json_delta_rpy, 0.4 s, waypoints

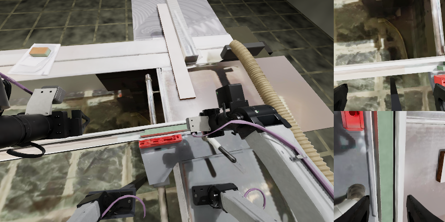R 281 -179 173, 27 19 -94, 95 9 29, 38. L 271 274 295, 45 0 -89, 1 -100 1, 90. Camera 133 -5 637, 42 -5 -90, -6 -100 3

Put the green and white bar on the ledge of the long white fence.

{"right": {"position": {"x": -8.7, "y": -5.3, "z": -3.6}, "rotation": {"roll": -1.3, "pitch": 1.3, "yaw": -0.2}}}
